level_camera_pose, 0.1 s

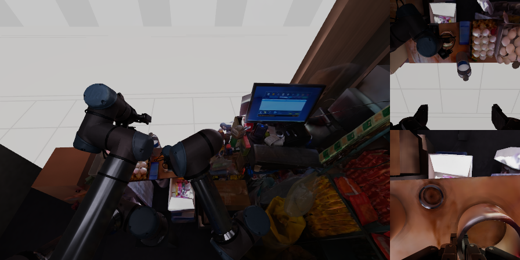R -158 1116 563, -1 98 20, -100 0 -5, 10. L -264 547 493, 1 88 48, -100 2 -2, 87. Camera 1161, 1 77 64, 100 -1 0
R460779391499598520400500495010 L434637373501588548400502498087

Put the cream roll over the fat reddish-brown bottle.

R460774391499598520400500495000
